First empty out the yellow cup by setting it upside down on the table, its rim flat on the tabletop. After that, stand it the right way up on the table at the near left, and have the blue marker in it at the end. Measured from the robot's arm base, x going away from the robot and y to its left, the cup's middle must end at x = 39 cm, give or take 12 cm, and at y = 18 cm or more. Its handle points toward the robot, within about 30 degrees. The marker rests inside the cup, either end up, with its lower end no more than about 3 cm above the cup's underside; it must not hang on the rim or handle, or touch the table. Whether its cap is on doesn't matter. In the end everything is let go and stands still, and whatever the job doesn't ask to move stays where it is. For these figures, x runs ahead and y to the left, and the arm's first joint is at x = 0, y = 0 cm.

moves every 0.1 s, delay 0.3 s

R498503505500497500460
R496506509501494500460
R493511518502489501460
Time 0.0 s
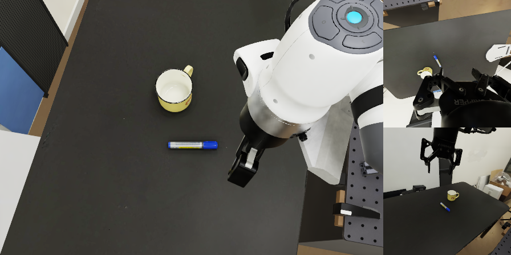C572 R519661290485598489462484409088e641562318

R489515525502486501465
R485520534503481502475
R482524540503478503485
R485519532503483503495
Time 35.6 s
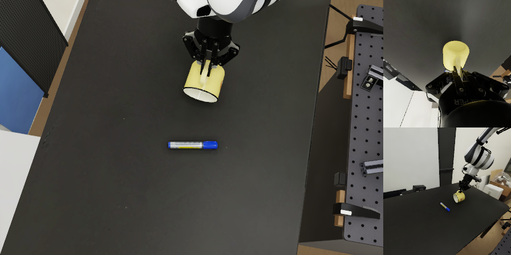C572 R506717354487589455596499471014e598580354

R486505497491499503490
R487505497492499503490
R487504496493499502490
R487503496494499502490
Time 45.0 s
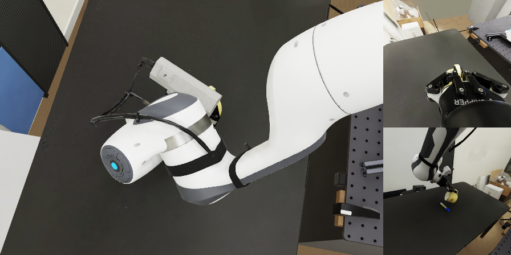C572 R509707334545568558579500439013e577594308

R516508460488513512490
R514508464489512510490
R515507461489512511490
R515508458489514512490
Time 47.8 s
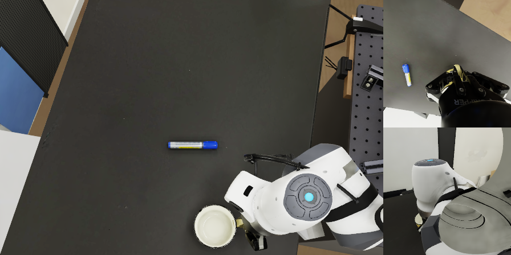C572 R528731266485599497517499401013e598578300

R494512499501502503490
R494511500
R493510501
R492509502
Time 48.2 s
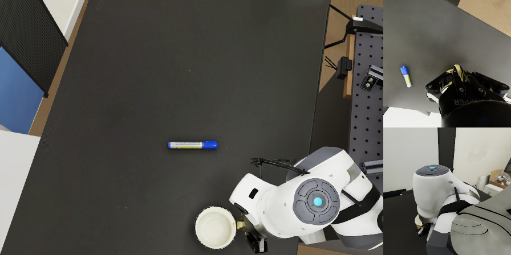C572 R528734265482598497514499401013e597580296

R492508502
R492507501
R492506500
R492506500
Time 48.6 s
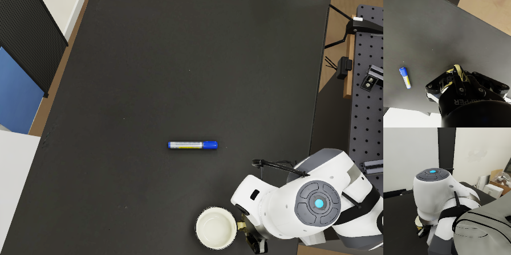C572 R528735265482598497513499401013e597580295

R492506500
R493505500
R494504499
R496503499
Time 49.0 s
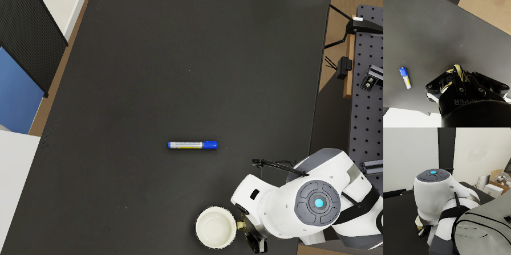C572 R528735266481598497513500401013e596581295

R498501499
hold
hold
hold
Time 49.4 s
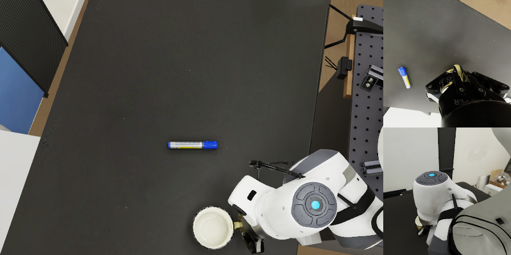C572 R526736265480598498513500401013e596582294

hold
R501499501500500499527
R501499501500500499527
R503489501500500499526
R505478501500500499516
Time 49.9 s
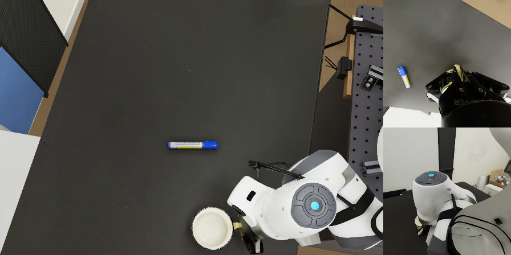C572 R526736265480598498513500401013e596582294

R507462504500500499507
R510448507
R509443514501501494500
R508444520501502491500
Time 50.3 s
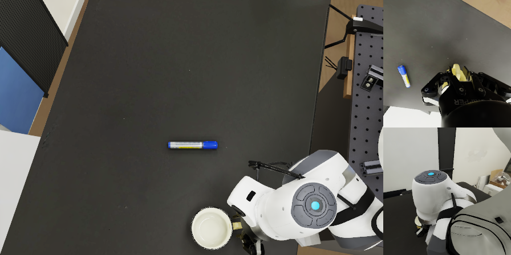C572 R525734265480598497513500401040e598580296

R500453529501501489500
R491464535501501487500
R485472537500500486500
R488483524499500489500
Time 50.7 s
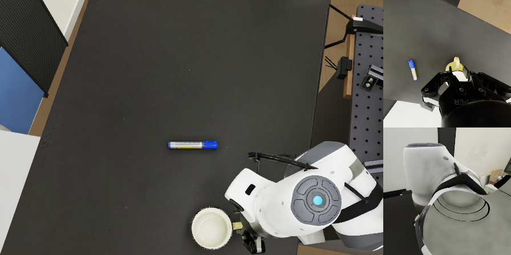C572 R524718271486599500510501401040e604573304

R486490521499499490500
R484495521499499489500
R479497525499500487500
R481500518498500489500
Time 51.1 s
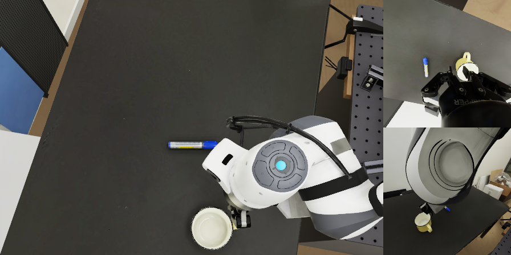C572 R518712281494600502508502400040e605571309

R478503520498500489500
R477506521498500488500
R473507525498500486500
R477506518497499489500
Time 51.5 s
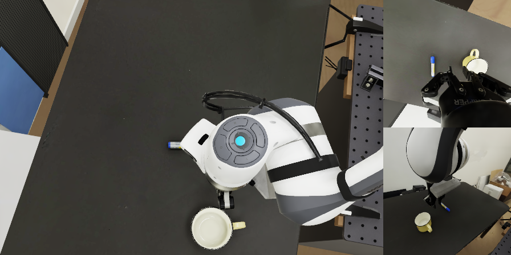C572 R512711289503600503506503400040e601573310

R475508519497500489500
R474510519496500488500
R472511523496500486500
R477509515496500489500
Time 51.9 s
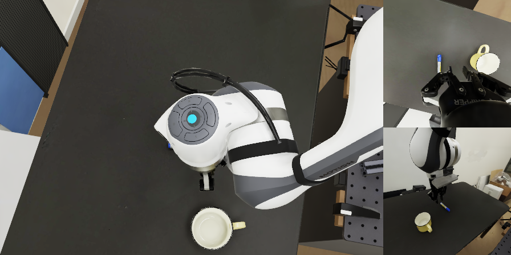C572 R505712299514599505505504400040e592579311

R475512516496500489500
R476514514496500489500
R476513513495500489500
R478514511495500490500
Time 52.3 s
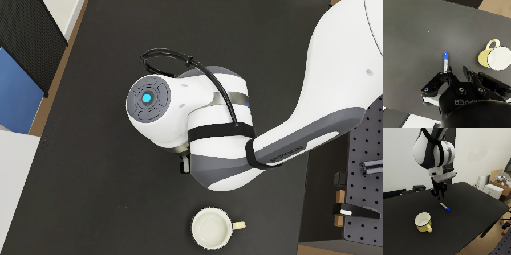C572 R499714307523597505503505400040e585585312

R481514507495500491500
R484513503494499493500
R487511499494499494500
R491508497494499495500
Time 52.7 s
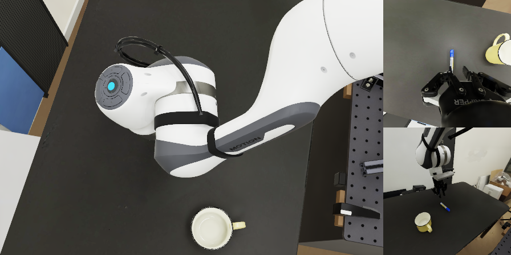C572 R492718315532595506502505400040e576593314

R494507495494499495500
R496507493494499495500
R497508493494499495500
R497509493494500495500
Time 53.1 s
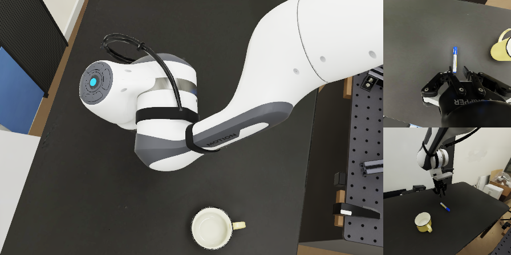C572 R490721317534594506501505400040e572598314

R497509492494500496500
R498506491494499496500
R499503490493499497500
R500501490493499498500
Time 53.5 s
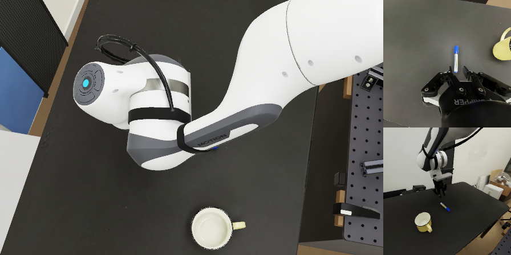C572 R489723318537593506501506400040e570602315

R501499490493499498500
R502499490493499498500
R502499489493499498500
R502500491495500498500
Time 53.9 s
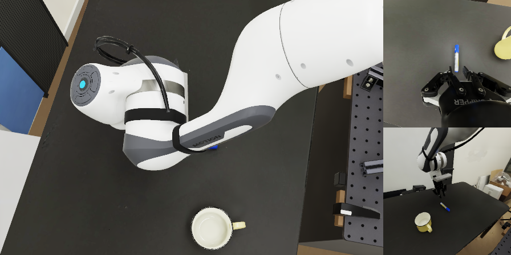C572 R488724318537593506501506400040e569604315

R501500494497500499500
R500501496
R500501497
hold
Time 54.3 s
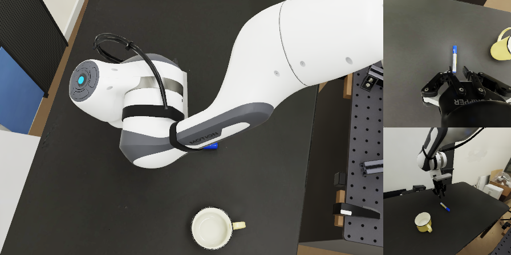C572 R489723316539592502502501400040e569604315

hold
hold
hold
hold
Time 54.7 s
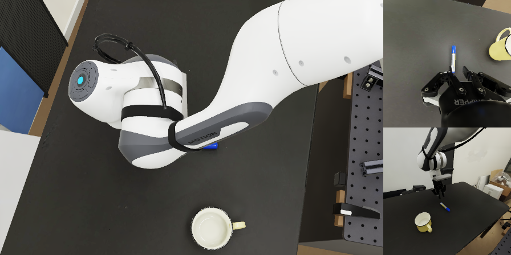C572 R489724316539592501502500400040e568605315

R502509501
R503519500
R504532500500501500500
R502538499
R500538500500502501500
R498533500
R496527500500502502500
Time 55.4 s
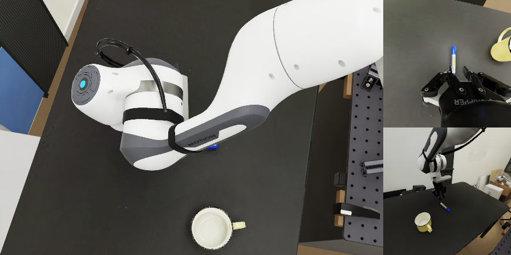C572 R490730316541591501502500400040e567607315

R494521499500502503500
R494517499500501503500
R494513499501501503500
R494512499501501503500
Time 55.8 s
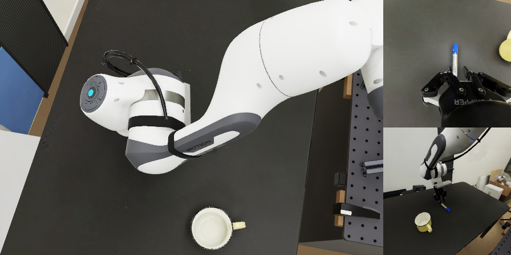C572 R491738316542591500501499400040e565611315

R494511499501501503500
R495512499501501503500
R495513500
R495511500
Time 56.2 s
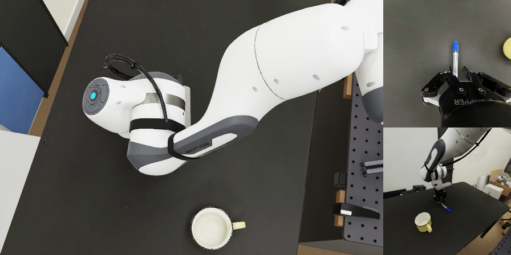C572 R491742316541591500501499400040e564614315

R495508500
R495506500
R495504500
R495503499
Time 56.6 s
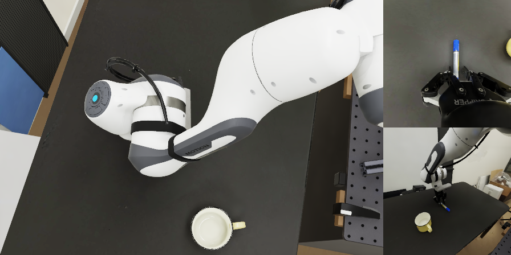C572 R491744316541591500501500400040e564615315

R495503499
R496503499
R498502500
hold
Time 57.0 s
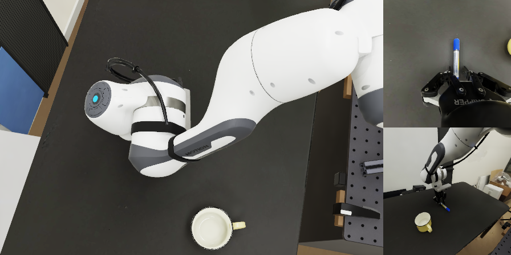C572 R490744315540592500501500400040e564615315

hold
hold
hold
R501500500500500500461
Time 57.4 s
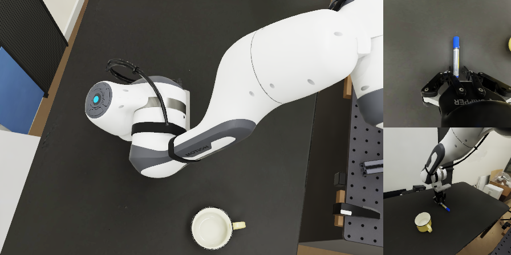C572 R490745315539592500500500400040e564615315

R501500500500500500461
R501500500500500500464
R501500500500500500474
R501500500500500500484
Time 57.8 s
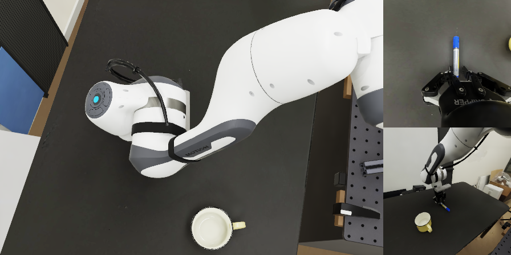C572 R490745315539592500500500400026e564615315

R501500500500500500484
R501500500500500500484
R501500500
R501499500
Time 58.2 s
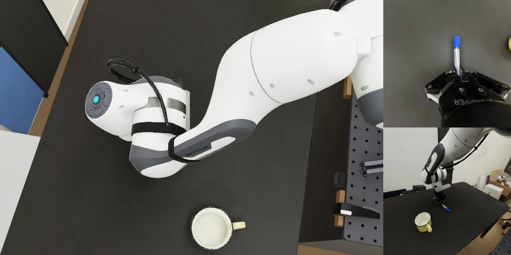C572 R490745315539592500500500400016e564614315

R501499500
hold
R502488500
R502478500
R502472499500497502490
R503469499500495504490
R504466498500490507490
R506465498500486509490
R509460496500482512490
R511455494499479514490
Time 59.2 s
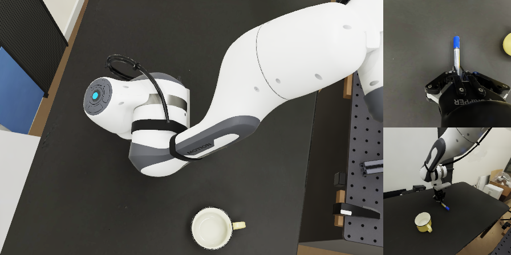C572 R488739314535594500501499400016e566609315

R514451491498477516490
R517449489498476517490
R519450487497476517490
R520452485496476517490
